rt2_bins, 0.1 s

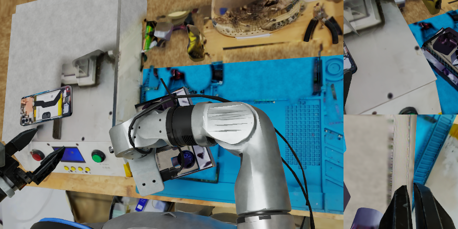R 150 145 83, -12 30 -95, -35 88 33, 3. L 159 280 240, 73 -33 -59, -37 -93 6, 82. Camera 156 -196 708, 11 42 -90, 6 -91 -42

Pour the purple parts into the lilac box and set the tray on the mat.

0 128 128 128 128 128 128 255 128 128 128 128 128 128 0
